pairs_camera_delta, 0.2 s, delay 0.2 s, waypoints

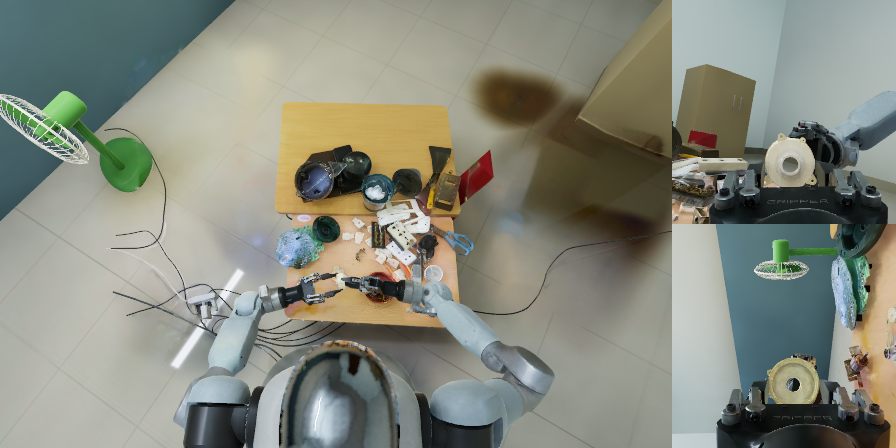R 26 183 1245, -99 -15 7, 1 38 92, 52. L 7 187 1246, 96 -27 -4, 21 84 -50, 51. Camera 1354, 0 -36 -93

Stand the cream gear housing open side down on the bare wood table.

R: position x=+1 y=+0 z=+0 rotation rx=+0.3 ry=-0.2 rz=-0.7 grip=+16 | L: position x=+2 y=+0 z=-1 rotation rx=+0.3 ry=+0.0 rz=-0.6 grip=-8
